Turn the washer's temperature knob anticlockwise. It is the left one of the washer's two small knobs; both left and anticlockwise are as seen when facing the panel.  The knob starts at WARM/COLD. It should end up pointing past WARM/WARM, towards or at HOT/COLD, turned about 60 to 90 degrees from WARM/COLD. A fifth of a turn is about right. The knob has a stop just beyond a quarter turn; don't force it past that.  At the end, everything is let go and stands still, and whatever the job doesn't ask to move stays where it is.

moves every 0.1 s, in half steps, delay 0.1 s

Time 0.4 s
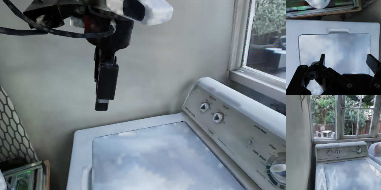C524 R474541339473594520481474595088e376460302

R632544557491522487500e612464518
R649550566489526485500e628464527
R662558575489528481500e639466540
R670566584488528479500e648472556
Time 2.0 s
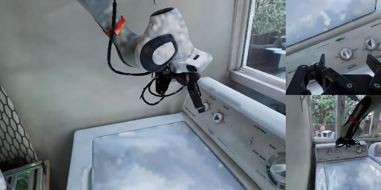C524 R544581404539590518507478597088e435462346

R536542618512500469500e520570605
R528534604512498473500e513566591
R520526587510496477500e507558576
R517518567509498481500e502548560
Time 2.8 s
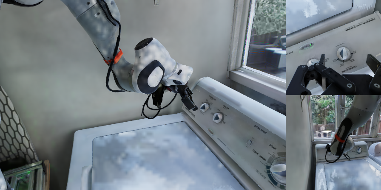C524 R546592431557577528498468595088e437477368

R516492503
R512494503
R510496503
R508498503
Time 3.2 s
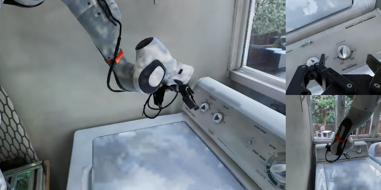C524 R548591431558577527498468595088e438477369

R506500502
R504502502
hold
hold
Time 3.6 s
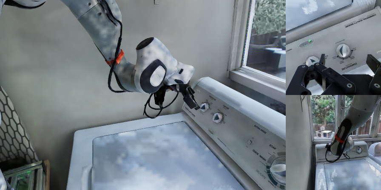C524 R549591432558576527498468595088e438478369

hold
hold
hold
R512510505500500500460
R523520510500500500460
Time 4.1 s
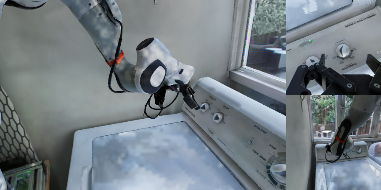C524 R549591432559576527498468595088e438478370

R529528512500500500460
R531532514500500500460
R527532514502498502465
R523528514502498502474
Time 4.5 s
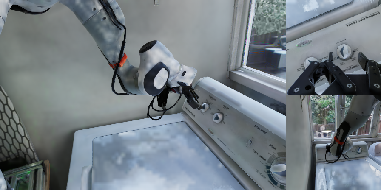C524 R552593433559576527498468595058e439481371

R521522513502500502483
R517516513502500502493
R515516513
R513516513
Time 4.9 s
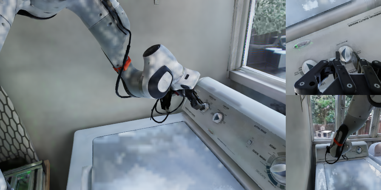C524 R555597434559576526498469595032e443484373

R511516509
R509512507
R504508506
R502504506
